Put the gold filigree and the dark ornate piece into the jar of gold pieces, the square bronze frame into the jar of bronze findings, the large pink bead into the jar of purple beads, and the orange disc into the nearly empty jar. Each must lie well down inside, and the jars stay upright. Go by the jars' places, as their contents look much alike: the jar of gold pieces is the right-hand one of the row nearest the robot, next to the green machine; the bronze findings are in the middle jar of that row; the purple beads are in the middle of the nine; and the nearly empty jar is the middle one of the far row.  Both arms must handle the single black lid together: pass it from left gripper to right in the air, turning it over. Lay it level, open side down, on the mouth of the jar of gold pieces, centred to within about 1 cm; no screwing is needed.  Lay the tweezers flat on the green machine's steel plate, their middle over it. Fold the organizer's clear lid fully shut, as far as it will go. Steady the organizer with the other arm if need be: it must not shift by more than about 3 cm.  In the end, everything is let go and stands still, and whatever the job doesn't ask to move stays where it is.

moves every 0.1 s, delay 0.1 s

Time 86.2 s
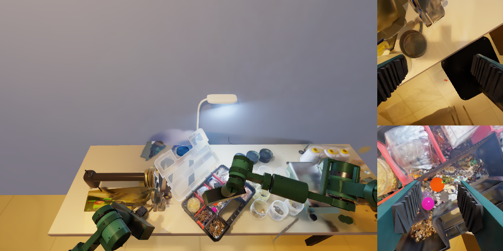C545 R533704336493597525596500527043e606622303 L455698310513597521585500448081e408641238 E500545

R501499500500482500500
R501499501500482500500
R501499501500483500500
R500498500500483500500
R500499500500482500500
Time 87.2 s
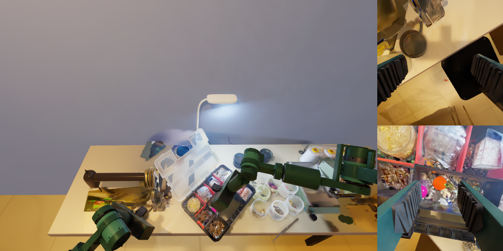C545 R532702336478597514556500583043e615615310 L455698310513597521585500448081e408641238 E500545

R500498500500482500500
R500501501500491500500e502501499
R500503501e501504496
R500504499
R500504499
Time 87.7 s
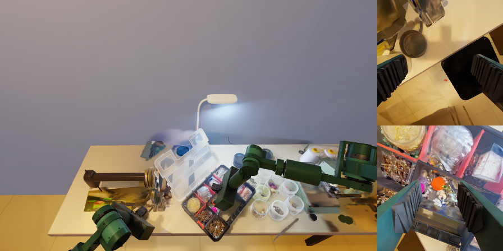C545 R532702337476597510539500592043e616613312 L455698310513597521585500448081e408641238 E500545

R500504500
R500502500
R500502500
R500503500
R500504500
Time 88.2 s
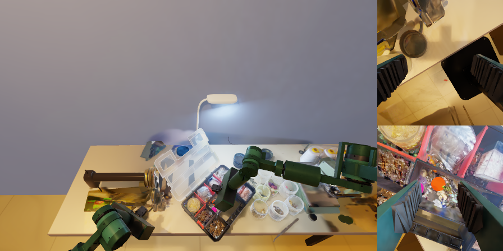C545 R532704337476597510539500592043e616614311 L455698310513597521585500448081e408641238 E500545

R500504500
R500504500
hold
hold
hold
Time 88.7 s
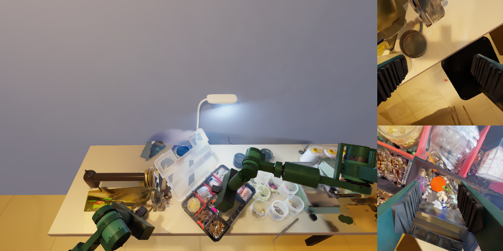C545 R533705337476597510539500592043e616614311 L455698310513597521585500448081e408641238 E500545

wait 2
R500501499500492500495
R500502498500485500495
R500506499500492500494
R499509501500499501494
R500511500499500500494
R500511499499500500495
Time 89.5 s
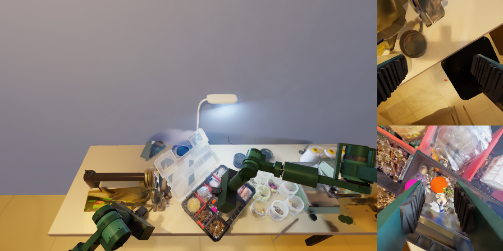C545 R533709337475597507527500596033e615614311 L455698310513597521585500448081e408641238 E500545

R499511500
R500511500
R500506499
hold
R500500500500500500495
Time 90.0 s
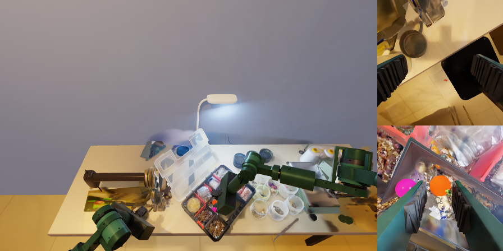C545 R533713336475597507526500596030e614616309 L455698310513597521585500448081e408641238 E500545

R500500500500500500495
R500500500500500500494
R500500500500500500494
R500500500500500500494
R500500500500500500495
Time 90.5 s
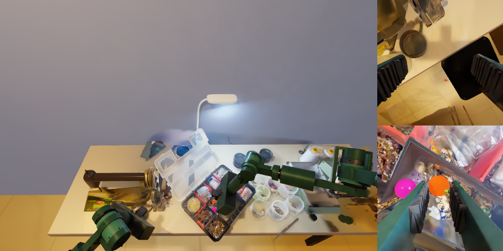C545 R533713336475597507526500596025e614616309 L455698310513597521585500448081e408641238 E500545

R500500500500500500495
R500497500500500500507
R500493500
R500490501
R500489501
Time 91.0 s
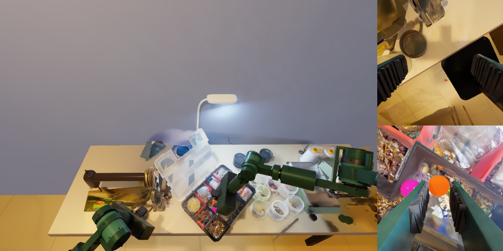C545 R532712336474596506526501596025e614616310 L455698310513597521585500448081e408641238 E500545

R500489500
R500489500500500499500
R500489501500500498500
R500488501500500497500
R500488500499500496500
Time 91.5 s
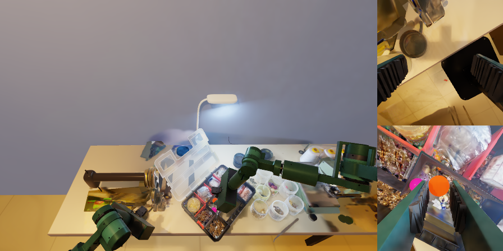C545 R533706336477597506527500596025e615613312 L455698310513597521585500448081e408641238 E500545

R500488500499500496500
R500488500499500497500
R500488500499500497500
R500493501
hold
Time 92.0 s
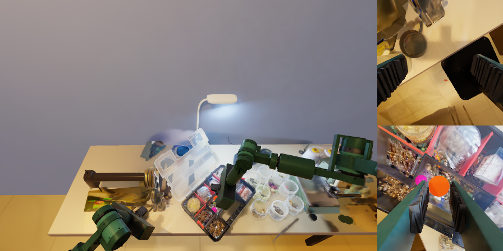C545 R533699336483598504527500596025e612610315 L455698310513597521585500448081e408641238 E500545

hold
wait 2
R512502509500505500500e509500500
R547504534498520499500e531497500
R589503561497536499500e555492498
R620497575499545499500e569486494
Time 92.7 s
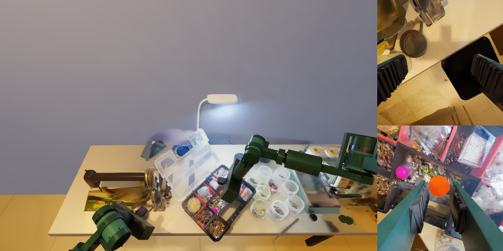C545 R546700346484599506546502589025e620608315 L455698310513597521585500448081e408641238 E500545

R631487573501546499500e569480490
R617481558503539499500e558479489
R577484535503524499500e535485492
R530493513501509500500e513494497
R505499502
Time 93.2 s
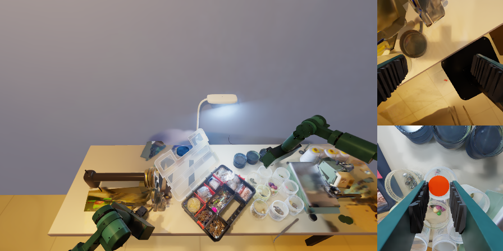C545 R600693374493598516591500542025e648600310 L455698310513597521585500448081e408641238 E500545

hold
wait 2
R499503501
R500505501
R500506500
R499505500
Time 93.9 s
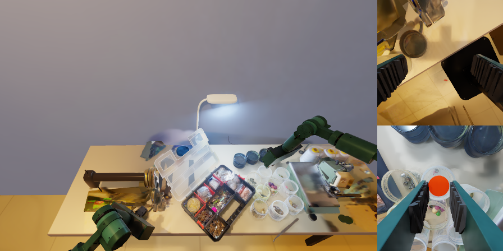C545 R601695375492598516591500541025e648600310 L455698310513597521585500448081e408641238 E500545

R499504500
R500504500
R500504500
R500504500
R499504500
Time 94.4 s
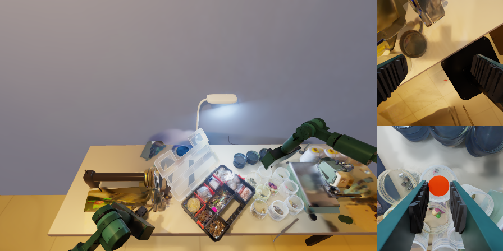C545 R601697375492598516591500541025e647601310 L455698310513597521585500448081e408641238 E500545

R499504500
R500503500
R500503500
R500504501
R500504501
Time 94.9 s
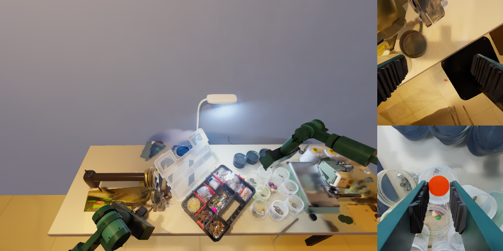C545 R600699375492598516591500541025e646602310 L455698310513597521585500448081e408641238 E500545

R500504500
R499504500
hold
hold
hold
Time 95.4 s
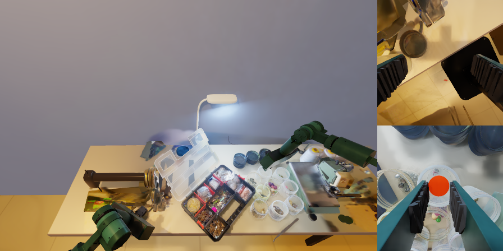C545 R600700375492598516591500541025e645603310 L455698310513597521585500448081e408641238 E500545

hold
R499506501
R498511502
R497513501
R498513500
R499513499
R500513500
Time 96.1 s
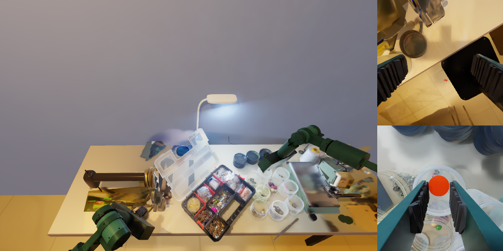C545 R600706375493598516591500542025e642606310 L455698310513597521585500448081e408641238 E500545

R500514499
R500514499
R500514499
R500513499
R500513499
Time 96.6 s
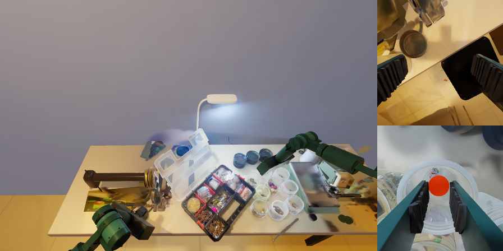C545 R600714375493598516591500542025e639609309 L455698310513597521585500448081e408641238 E500545

R500513499
R499511499
R499509499
R500505499
hold
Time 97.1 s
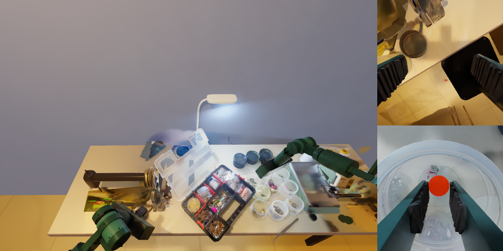C545 R600719374492598516591500542025e636611308 L455698310513597521585500448081e408641238 E500545

R499500500500500500514
R500499500500500500504
R500500500
hold
hold
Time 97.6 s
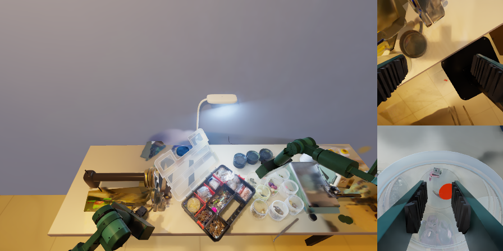C545 R600719374492598516591500542029e636611308 L455698310513597521585500448081e408641238 E500545

hold
R501494501
R502489502
R502487502
R500487501
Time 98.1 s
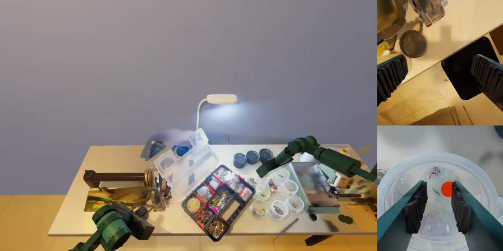C545 R601717374492598516591500542029e637610308 L455698310513597521585500448081e408641238 E500545

R500487500
R501487500
R501487501
R500487501
R500486500
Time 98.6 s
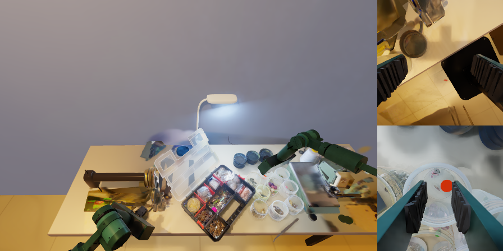C545 R601710374492598516591500542029e642607309 L455698310513597521585500448081e408641238 E500545

R500486500
R501487500
R500487500
R500487500502500500509
R500487500504500501509
